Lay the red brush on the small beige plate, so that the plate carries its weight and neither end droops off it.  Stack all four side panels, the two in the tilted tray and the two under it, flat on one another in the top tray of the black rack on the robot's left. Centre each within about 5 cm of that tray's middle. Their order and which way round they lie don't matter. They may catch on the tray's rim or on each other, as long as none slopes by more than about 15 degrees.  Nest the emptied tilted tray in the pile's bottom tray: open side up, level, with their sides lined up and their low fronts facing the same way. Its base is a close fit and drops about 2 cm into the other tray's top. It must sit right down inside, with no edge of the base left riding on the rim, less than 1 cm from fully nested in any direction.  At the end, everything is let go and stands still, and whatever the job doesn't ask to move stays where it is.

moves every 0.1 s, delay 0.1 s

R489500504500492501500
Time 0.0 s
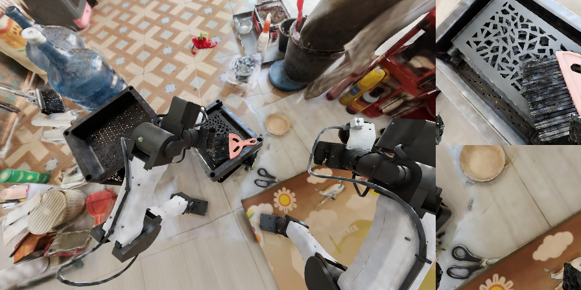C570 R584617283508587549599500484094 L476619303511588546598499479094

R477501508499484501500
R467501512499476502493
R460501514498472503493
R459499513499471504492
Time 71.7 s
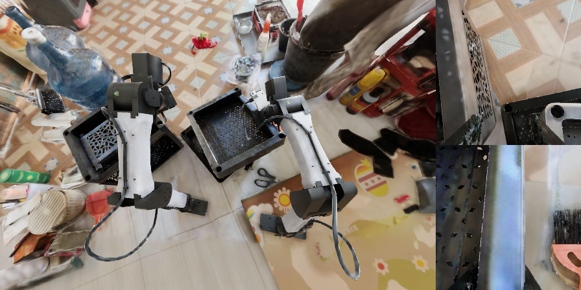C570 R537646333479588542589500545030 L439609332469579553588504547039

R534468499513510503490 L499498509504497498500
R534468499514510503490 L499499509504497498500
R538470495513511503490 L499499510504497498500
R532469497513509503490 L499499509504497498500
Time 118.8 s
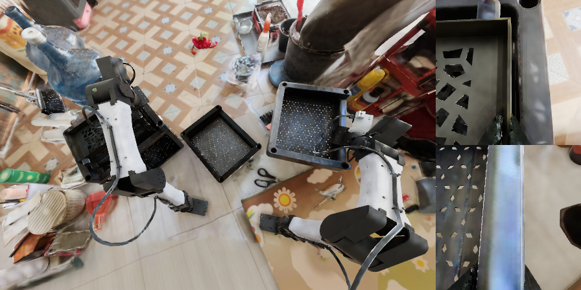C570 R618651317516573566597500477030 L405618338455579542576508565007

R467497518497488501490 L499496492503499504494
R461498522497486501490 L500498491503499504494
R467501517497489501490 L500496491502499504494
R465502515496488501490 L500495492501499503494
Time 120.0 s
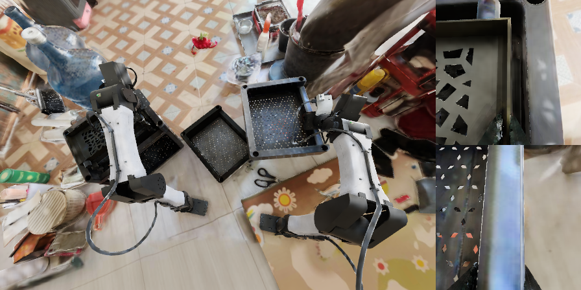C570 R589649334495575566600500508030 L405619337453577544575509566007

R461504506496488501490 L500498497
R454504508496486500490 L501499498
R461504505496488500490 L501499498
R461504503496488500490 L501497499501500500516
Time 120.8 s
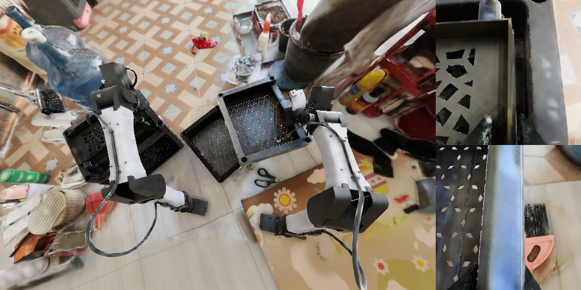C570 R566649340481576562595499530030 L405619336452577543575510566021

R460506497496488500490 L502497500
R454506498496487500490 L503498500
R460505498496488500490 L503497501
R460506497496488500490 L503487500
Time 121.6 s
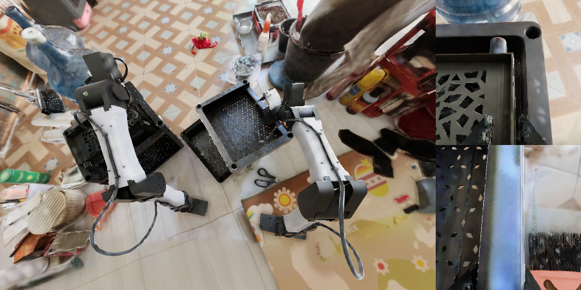C570 R541650343468577555587500550030 L404603337449569551574505567021

R460508494495488499490 L508508486489500496500
R456508495495487499490 L509499485491500496500
R464508493496489499490 L508499488493500497500
R470513491495491500490 L511502483493500497500
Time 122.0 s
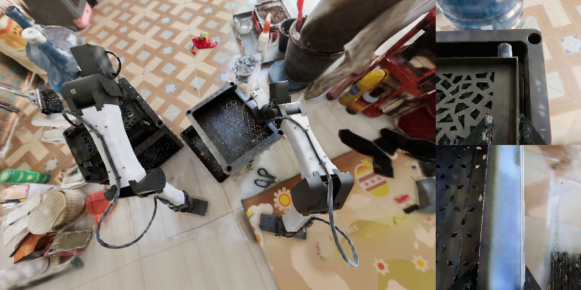C570 R531651344464578551582500557030 L405599334449570550574506567021

R478516491495493500490 L513508481493500496500
R481518493496494500490 L514505479494501497500
R480519494496494500490 L513500478497500497500
R483514494497495500490 L511499480498500497500
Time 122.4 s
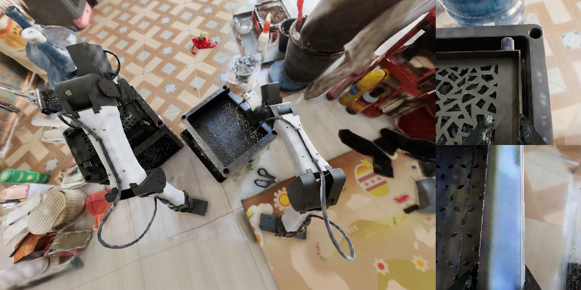C570 R525654343462579548579501562030 L407597329449571549574508566021

R487516495497496500490 L508502485497499497500
R490517495498497500490 L507508491496499497500
R491519495497497500490 L506512495495500497500
R491522493497497500490 L506511496495500496500
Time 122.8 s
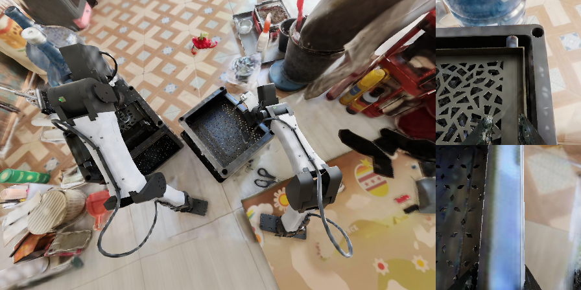C570 R523655344461578548578500563030 L407595327448570550574507567021

R490524492496497500490 L506509496496500496500
R491525491496498499490 L506508496497500496500
R491522491496498500490 L506507497497500497500
R493519492496498500490 L506507497497500497500
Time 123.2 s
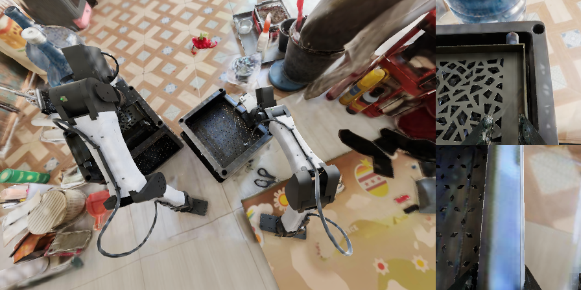C570 R522657343461578548577500563030 L408596327449571549574508566021

R495517493496499500490 L506507497497500497500
R495515493496499500490 L505507497497499497500
R495515492495499500490 L505507497497499497500
R496516492495499499490 L504506497498499497500
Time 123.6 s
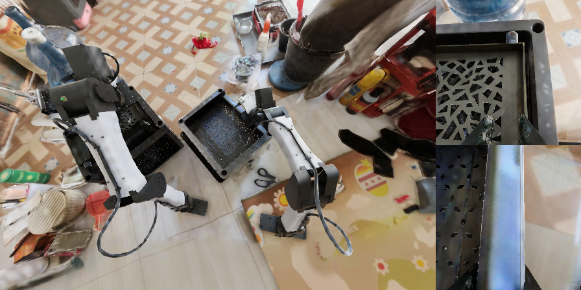C570 R521658344460578549577500564030 L408596326449571549575508566021

R496516491495499499490 L504505497498499497500
R496516491495499499490 L503505498498499497500
R496516491495499499490 L503505498499499497500
R496516491495499499490 L503505498499499497500
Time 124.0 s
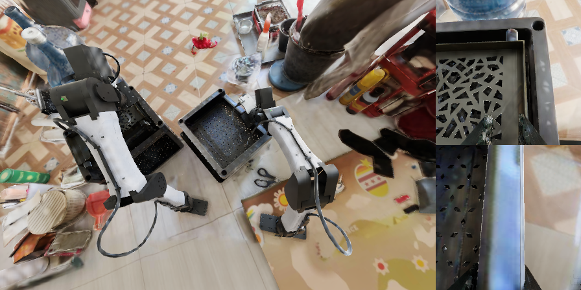C570 R521658344460578549577500564030 L408597326449571548575509566021

R496516491495499499490 L503505499499499497500
R496515492495499500490 L503505499499499497500
R498511494496499500490 L503505499499499497500
R500506497 L503505499499499497500
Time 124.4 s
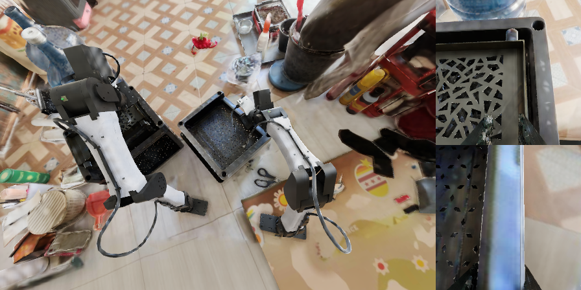C570 R520661342460579546576501564030 L408597326449571548575509566021

R500502497 L503505499499499497500
R500501497 L503504499499499497500
R500501497 L503504499
R501501497 L503503500
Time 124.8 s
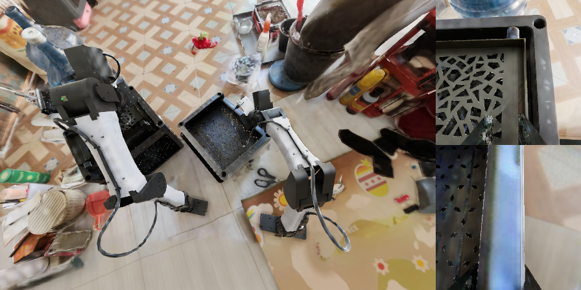C570 R520662342460580546576501564030 L408597326449572547574508567021

R501501497 L502502501
R500501497 L502502502
R500501497 L502502502
R500501497 L502502502
R500501497 L502502502
R500501497 L502502502
R500501497 L502502502
R500501497 L502502502
R500501497 L502502502
R500501498 L502501502
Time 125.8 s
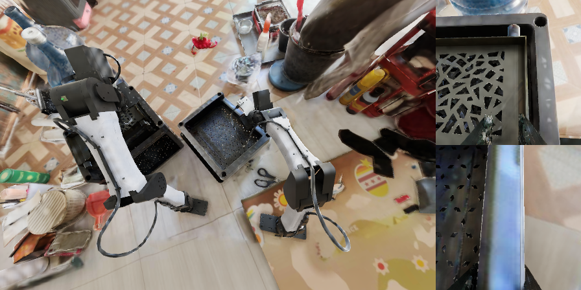C570 R520662342460580545576502565030 L408597325450573547574508567021

L502501502
L502501502
L502502502
L501502502
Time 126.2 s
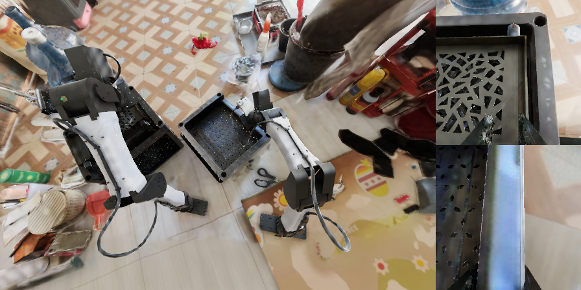C570 R520662341460580544576502565030 L409597325450573547574508567021

R500506500 L501502502
R499513499 L501502502
R498518499499501499490 L501502502
R496519502 L501502502
R494516506 L501502502
R494516507503501500490 L501502502
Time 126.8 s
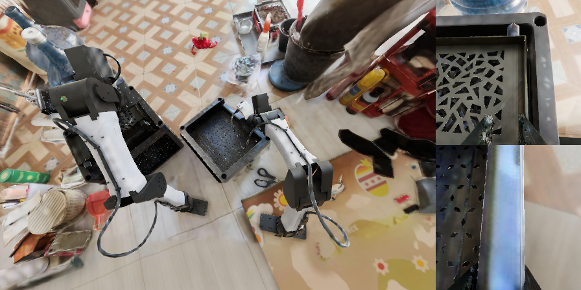C570 R520668339460582541576505564030 L409597325450573547574508567021

R493515508503501500490 L501502502
R493513509504501500490 L501502502
R492507510504501500490 L501501502
R490501510504501499490 L500501502
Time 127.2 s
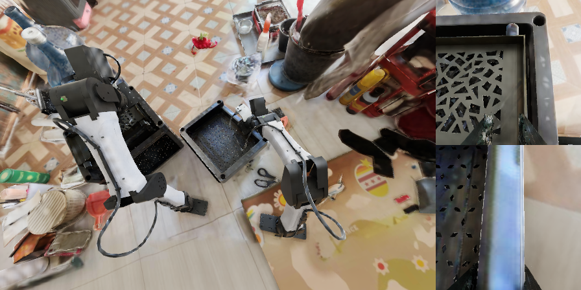C570 R518673339460582541576505565030 L409597325450573547574507567021

R490500509504501499490
R490499510503501499490 L500501502
R490499511503501499490 L500501502
R491498512504501499490 L500501502
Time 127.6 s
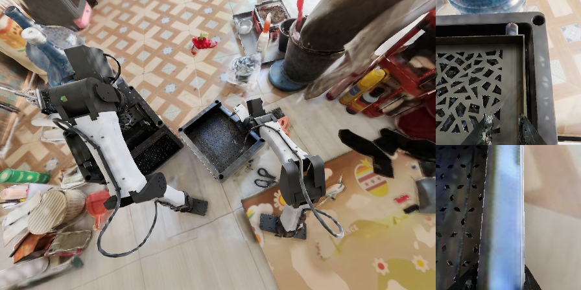C570 R515674340459581541576506565030 L409597325450573547574507567021

R494501510505501500490 L500501502
R496503508506501500490 L500501502
R497506507506501501490 L499501502
R498507506507501502490 L499501501
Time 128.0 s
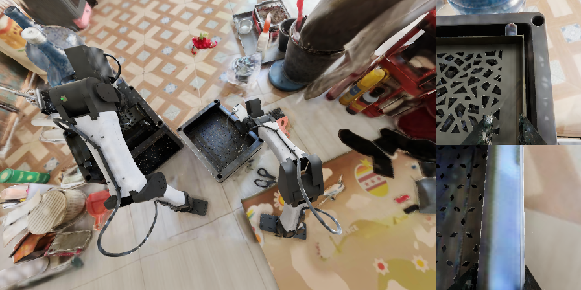C570 R514675341458580543576505565030 L409597326451573547574507567021

R499508504506501502490
R500508502506501503490
R502505501504502502490
R504502498503502501490
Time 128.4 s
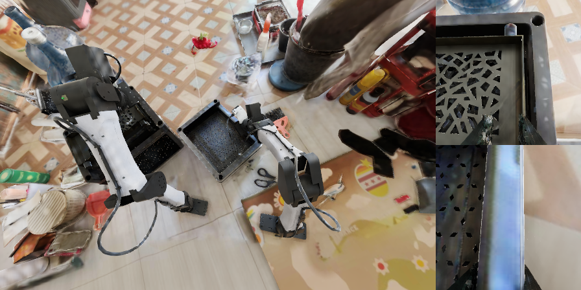C570 R513678342455576547575503566030 L409597326451573547574507567021

R507499495
R507499495
R507499495
R506499495
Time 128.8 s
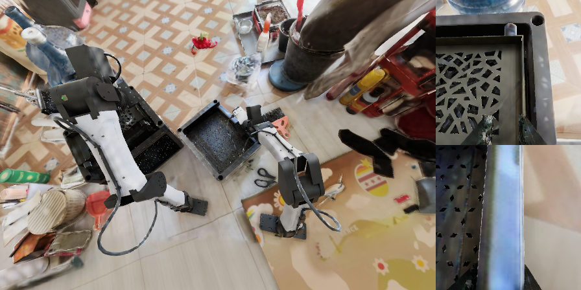C570 R513679342454574549575503566030 L409597326451573547574507567021

R506499495
R505499495
R506499496
R506499496
R506499496
R505499496
R505499496
R505499497
R505499497
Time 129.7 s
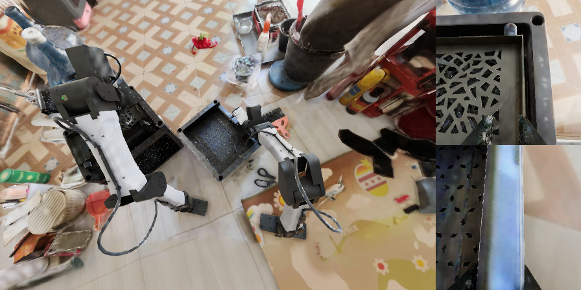C570 R513679342454574549576503565030 L409597326451573547574507567021

R505499497
R504499497
R504499497
R505499497
R505499497
R505499497
R504499497
R505499497
R504499497
R504499498
R503499498
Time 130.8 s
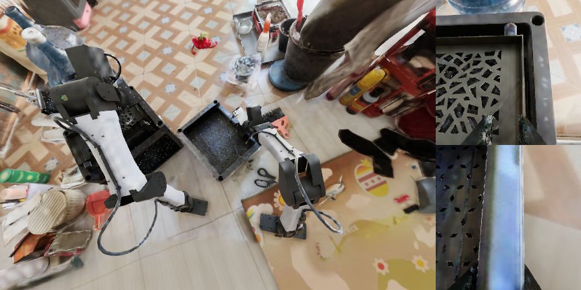C570 R513679341454574549576503565030 L409597326451573547574507567021

R503499498
R503499498
R504499498
R504499498
R503499499
R503499499
R503499499
R503499499
R503499499
R503499499500501499529
R503499499500500499529
R502499499500500499524
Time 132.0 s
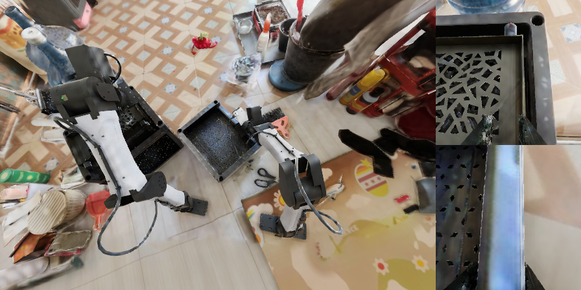C570 R513679341454575548576504565045 L409597326451573547574507567022

R502495503
R502495503
R503495504502500498500
R505477501503500498500
R507458498503500498500
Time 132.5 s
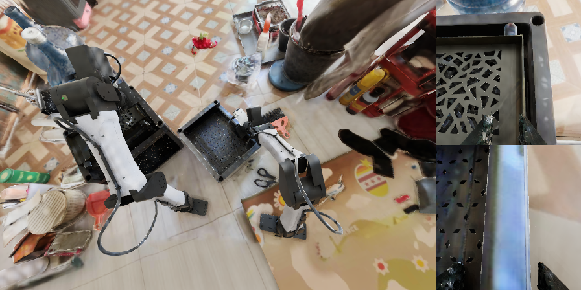C570 R513679340454575547576506565057 L409597326451573547574507567022

R512442499503499499500
R517430504505499499500
R527431513506499499500
R536439516506499498500
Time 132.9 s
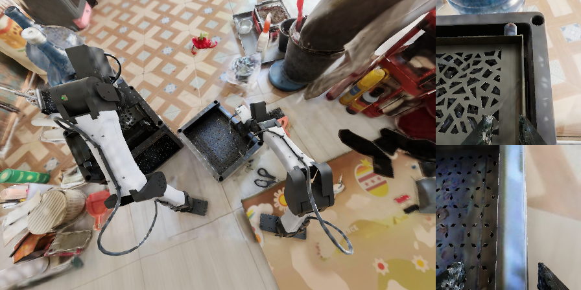C570 R516667338453575546576508564057 L409597326451573547574507567022

R541449515504498497500
R543454514503497497500
R528467510503496497500
R513483505502495496500
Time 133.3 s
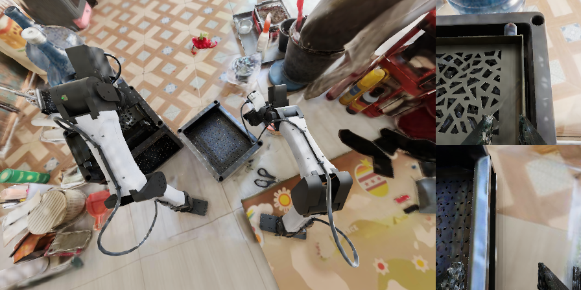C570 R529650343454573550578507562057 L409597326451573547574507567022

R502501501500495496500
R498504501500495496500
R498501506502496497500
R498500507503497497500
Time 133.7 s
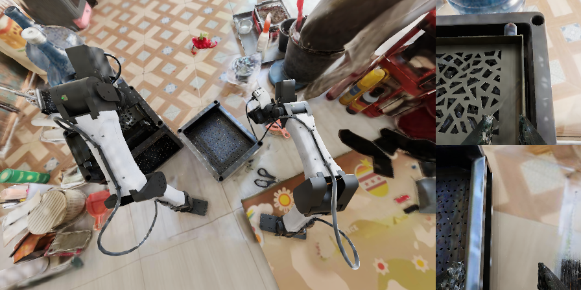C570 R532648342454574548578508563057 L409597326451573547574507567022

R498499508503497497500
R499499508503497497500
R499499508503497497500
R499499509504497496500
R499499509504497496500
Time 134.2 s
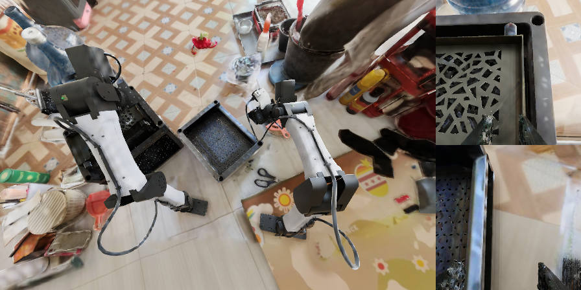C570 R532648342453574548578508563057 L409597326451573547574507567022

R499499509504497497500
R499499509504497497500
R499499509504497496500
R499499509504497496500
R499499509504497496500
R499499509504497496500
R499499509504497496500
R499499509503498497500
R499500508502499497500
R500503505
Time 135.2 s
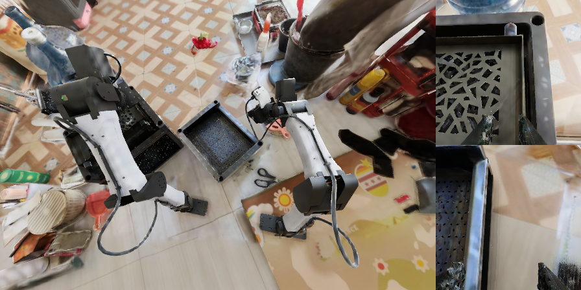C570 R531647343453573549576505565057 L409597326451573547574507567022

R501505503
R502505502
